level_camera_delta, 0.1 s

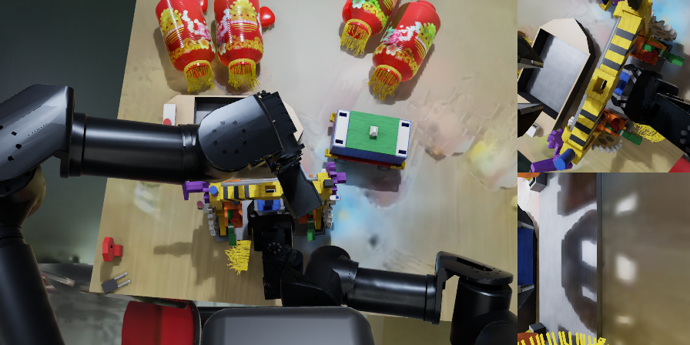R 21 1110 200, -6 71 70, -100 -1 -7, 50. L -3 886 253, -12 99 11, -88 -5 -48, 36. Camera 1162, 0 97 24, 100 0 0

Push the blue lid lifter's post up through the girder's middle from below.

R501497501500501500458 L500500500500500500502
